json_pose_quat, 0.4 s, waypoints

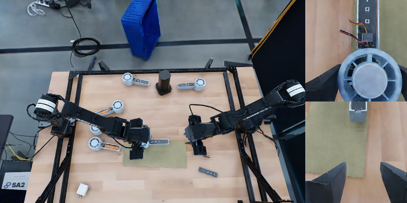R -61 -153 75, -2 57 -82, 100 4 0, 39. L -70 58 64, 1 -44 -90, -100 -1 0, 59. Camera -307 14 1035, 42 -1 -91, -2 -100 0
{"right": {"position": [-0.061, -0.153, 0.075], "rotation": [0.215, -0.662, -0.686, -0.210], "gripper": 0.039}, "left": {"position": [-0.070, 0.058, 0.064], "rotation": [0.159, 0.692, -0.685, 0.162], "gripper": 0.059}}

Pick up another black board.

{"right": {"position": [0.008, -0.276, 0.078], "rotation": [0.224, -0.678, -0.661, -0.231], "gripper": 0.040}, "left": {"position": [0.080, 0.104, 0.101], "rotation": [0.149, 0.748, -0.621, 0.179], "gripper": 0.043}}
